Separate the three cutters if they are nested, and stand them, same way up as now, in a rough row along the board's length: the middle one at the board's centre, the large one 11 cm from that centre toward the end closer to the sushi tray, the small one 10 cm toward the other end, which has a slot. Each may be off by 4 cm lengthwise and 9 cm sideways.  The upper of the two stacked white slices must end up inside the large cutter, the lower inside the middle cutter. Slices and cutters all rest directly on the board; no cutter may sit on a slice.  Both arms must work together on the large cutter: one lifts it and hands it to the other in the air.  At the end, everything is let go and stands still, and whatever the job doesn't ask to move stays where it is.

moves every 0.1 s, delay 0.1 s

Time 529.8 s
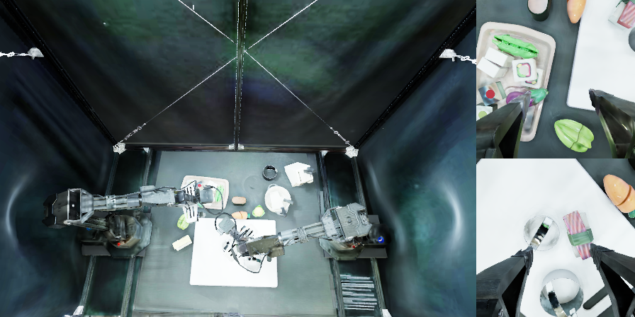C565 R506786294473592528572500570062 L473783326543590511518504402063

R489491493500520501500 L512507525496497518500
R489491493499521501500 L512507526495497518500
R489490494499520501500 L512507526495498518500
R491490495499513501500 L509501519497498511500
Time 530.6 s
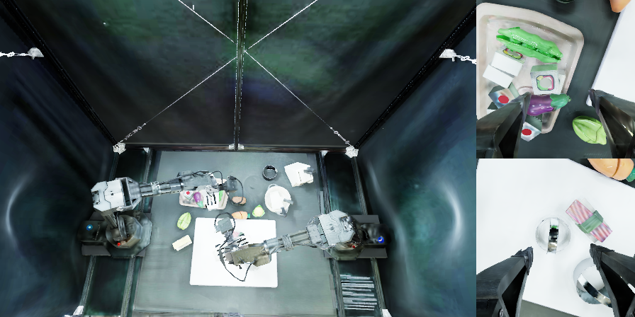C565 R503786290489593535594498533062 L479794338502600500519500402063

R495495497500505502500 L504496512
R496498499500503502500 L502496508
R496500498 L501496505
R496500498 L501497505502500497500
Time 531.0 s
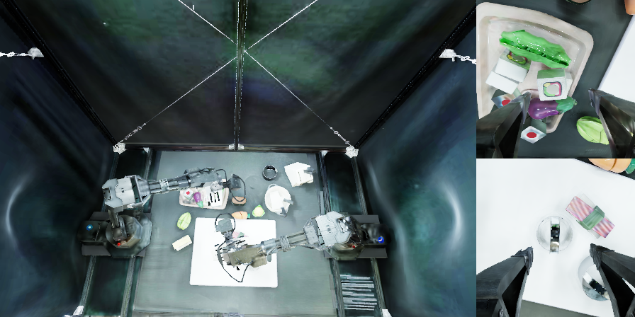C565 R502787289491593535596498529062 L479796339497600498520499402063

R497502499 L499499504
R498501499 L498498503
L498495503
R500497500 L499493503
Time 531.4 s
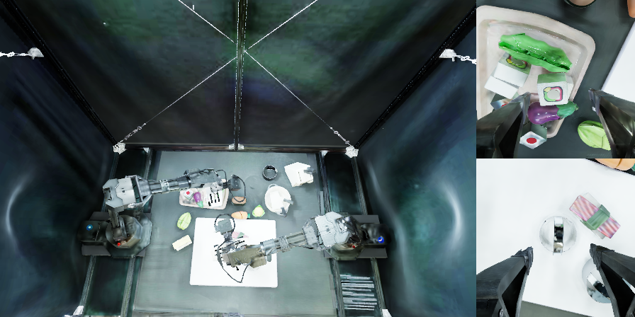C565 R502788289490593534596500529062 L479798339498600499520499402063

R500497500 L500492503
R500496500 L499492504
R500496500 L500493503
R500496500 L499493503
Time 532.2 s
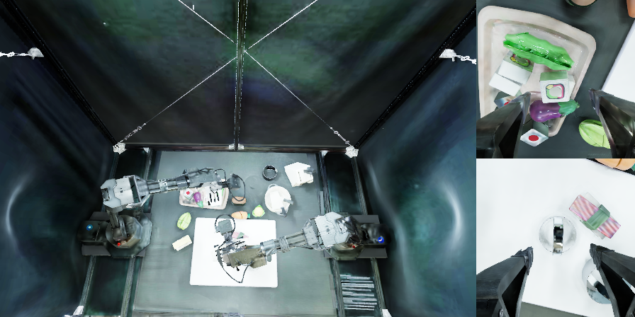C565 R502789289490593535596499528062 L479796340500600500520500402063

R499496500
R499497500
R499498500
hold
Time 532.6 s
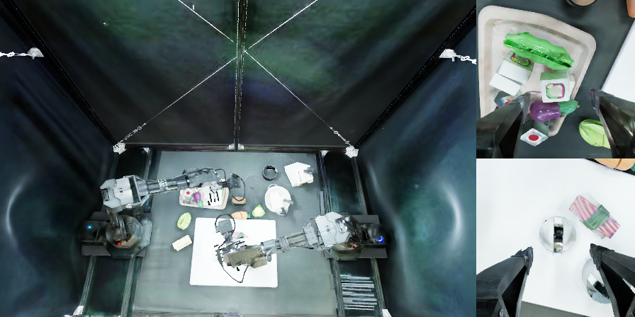C565 R502788289490593535596500528062 L479796340500600500520500402063

hold
hold
R496505498500502501470 L495508502499499500491
R491512495500504502470 L488515503499499501491
R496522502500505499482 L490523502499499501495
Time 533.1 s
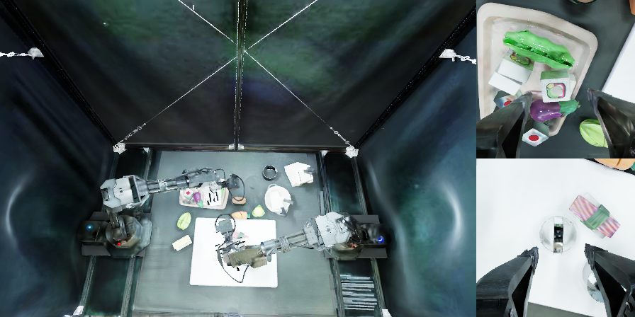C565 R501788289489593535596501527043 L478798340499600499520500402057

R503532509501504496500 L494527500499500502500
R504529510501503496500 L498524498
R504525510501502496500 L498521498
R501513505500501499500 L501511498500500500500
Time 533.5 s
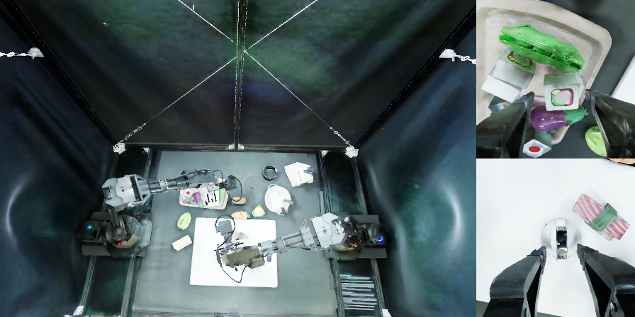C565 R501793289491593535597501523033 L476804341499600499521499402055

R500505500500500500500 L504502499500500499500
R501504500500500500467 L503501499
R501503500500500499467 L503501498
R501503501500500499481 L503501498
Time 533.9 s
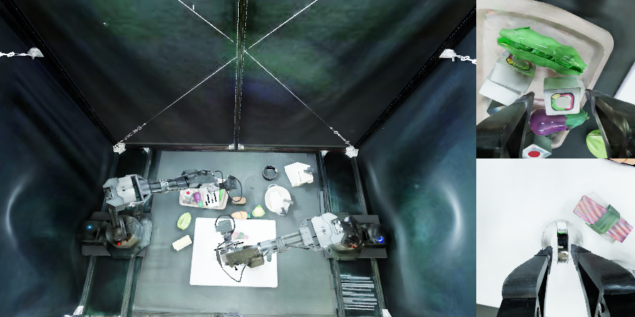C565 R500794290491593535597501523012 L476805341500600499521499402055

R501503501500500499489 L503501498
R501503500500500499489 L502501499
R501503500500500499489 L502501499
R501503500 L502501499500500500471
R501503500 L502501499500500500472
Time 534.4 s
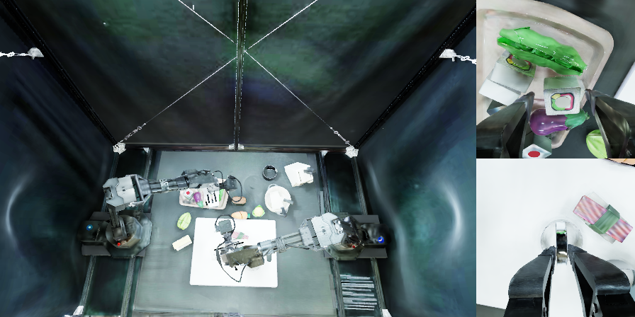C565 R501794290491593535597501523012 L476805341500600499521499402048

R501503500 L501501500500500500484
R501503500 L502501500500501500491
R501503500 L501501500500500500491
R501503501 L500502499500500500491
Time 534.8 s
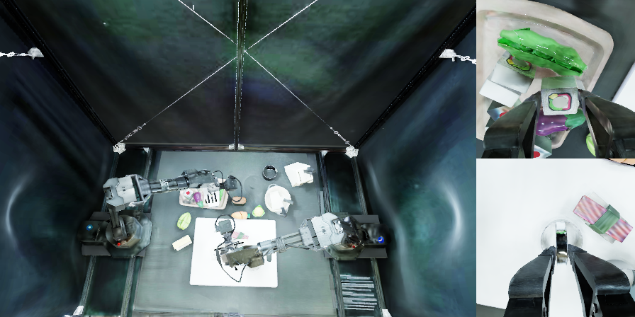C565 R501794290491593535597501523012 L476805341500600499521499402036

R501503501
R501503500
R499493500500499500490 L503492500
R497483499500497500490 L505482500
R503471498500491500490 L504476490
R507460497500486502490 L500473480500501500490
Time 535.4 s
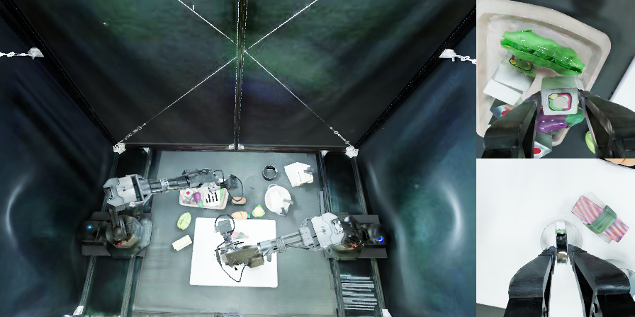C565 R502793290492593535596497528012 L477802341498600499521499402036

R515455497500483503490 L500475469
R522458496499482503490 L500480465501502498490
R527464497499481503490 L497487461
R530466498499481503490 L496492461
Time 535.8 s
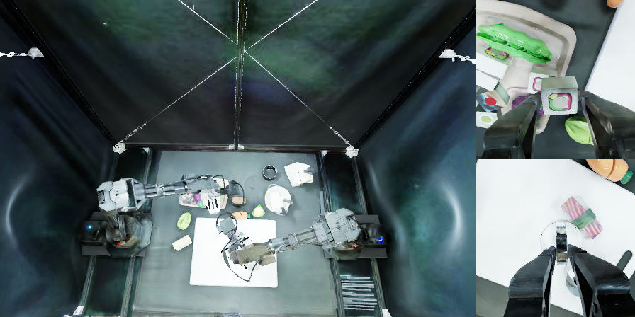C565 R508780290484594532587498549012 L478796329500600500520500402029

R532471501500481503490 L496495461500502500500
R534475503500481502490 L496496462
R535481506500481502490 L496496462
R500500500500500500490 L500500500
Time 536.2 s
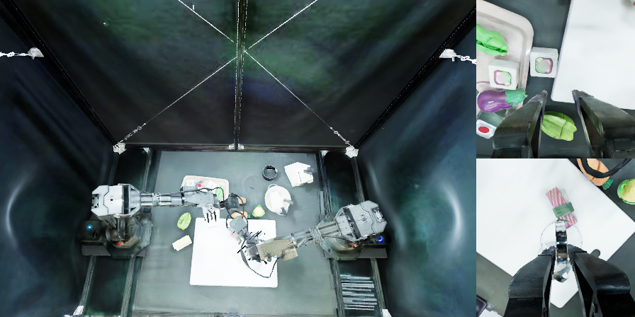C565 R520772291476593527573499569012 L478795316499600500518500402026

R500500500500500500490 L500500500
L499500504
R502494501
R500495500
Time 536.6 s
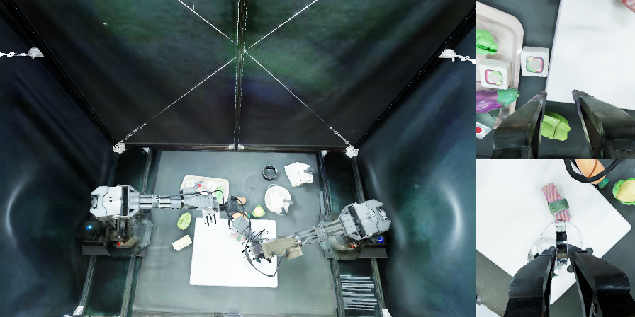C565 R520772291478594527573498569012 L478795316500600500518500402026

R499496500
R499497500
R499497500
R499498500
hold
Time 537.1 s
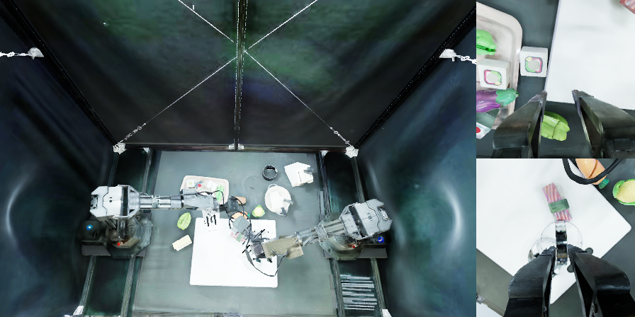C565 R520772291477594527573499569012 L478795316500600500518500402026

hold
hold
hold
R505500507500497500490 L500500502500492500528
R511501514500494501490 L501500504500483500528
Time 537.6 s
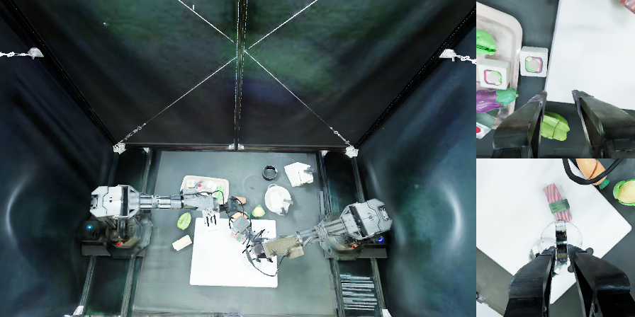C565 R521772291476593526571499570012 L478795316500600500521500402037

R515507518499491502490 L502500506500479500517
R518515520499490501490 L502501508500478500500
R521520516499489501490 L503501509500478500500
R524524512499489501490 L504501510500477500500
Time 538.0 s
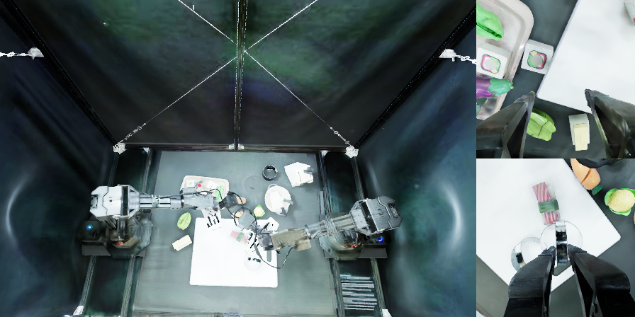C565 R527775298471593522561500579012 L478795316499600500546500411054

R525524507499489501490 L504502510500477500500
R526524504499489501490 L504502510500477500500
R517524501499493500490 L504502509500477500500
R509525501 L505502510500478500500
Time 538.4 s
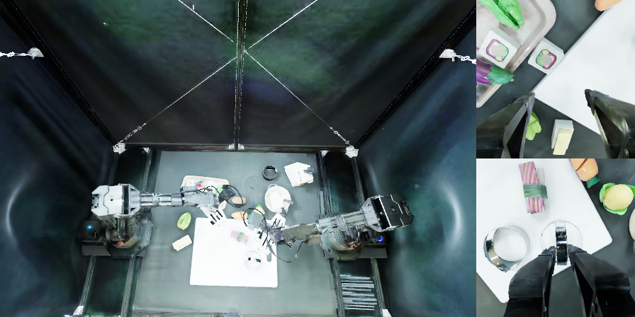C565 R535783300467593518550501587012 L479795318499600500569501428054

R503518501 L505502510500478500500
R502512502 L505502510500477500500
R501508501 L504502509500477500500
R501507501 L504502509500478500500
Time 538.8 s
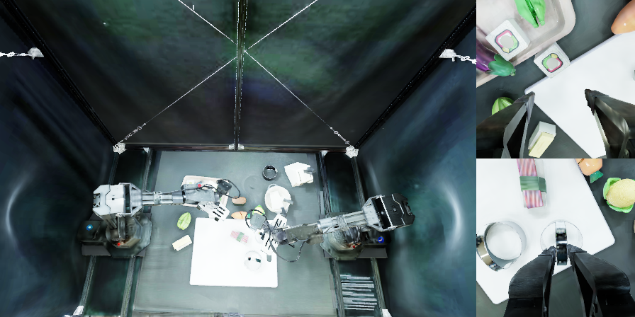C565 R535786300466592517549502587012 L480796320499600501587501450054

R501507501 L504502510500478500500
R500507501 L505501510500477500500
R500505501 L504502510500477500500
R500503501 L504502510500477500500
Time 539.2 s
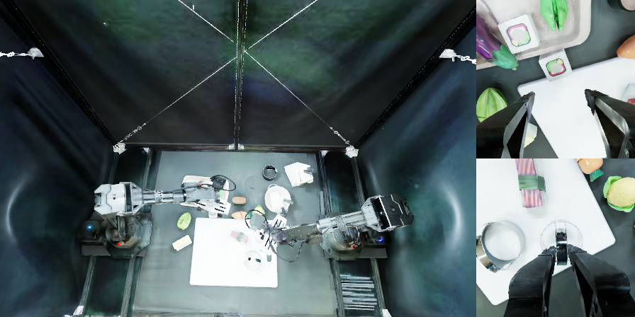C565 R535787300467593517549501587012 L481796322498600501597502477054

L503503510500478500500
L503504509500478500500
L502506507500486500500
L501509505500493500500
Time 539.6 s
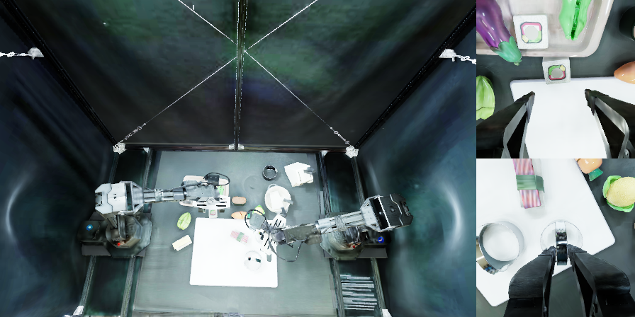C565 R535787300467593517549501587012 L481796324498600501600502499054

L499511504
L497513503
L496513503
L495511503
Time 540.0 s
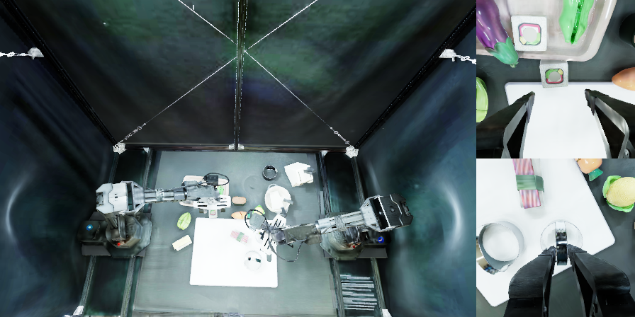C565 R535787300467593517550501587012 L482799324500600501600500502054

L496508503
L497507503
L497506503
L497505504
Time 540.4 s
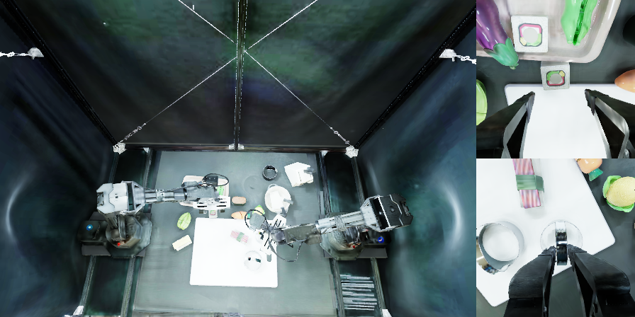C565 R535787300468593517550501587012 L482800324500600501600500503054

L497505504
L497505504
L498504503
L499502502
hold
